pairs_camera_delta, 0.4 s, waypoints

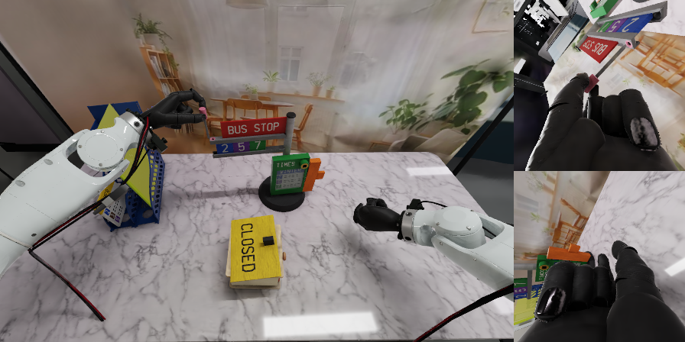R 345 113 695, 26 9 96, 95 13 -27, 26, tips 17 -120 197, 19 -157 196, -3 -121 122, 12 -123 89, 27 -118 103. L -133 -151 571, 100 -2 9, -8 -71 70, 13, tips -6 128 212, -15 148 196, -22 118 121, -8 119 114, 8 117 107. Camera 704, 0 -68 -73

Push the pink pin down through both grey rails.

R: position x=+0 y=+0 z=+0 grip=+3 thumb thumb_x=+0 thumb_y=+0 thumb_z=+0 index index_x=+0 index_y=+0 index_z=+0 | L: position x=+6 y=-6 z=+3 rotation rx=+0.2 ry=+0.0 rz=-0.2 grip=-13 thumb thumb_x=-1 thumb_y=-1 thumb_z=+0 middle middle_x=+0 middle_y=+0 middle_z=+0
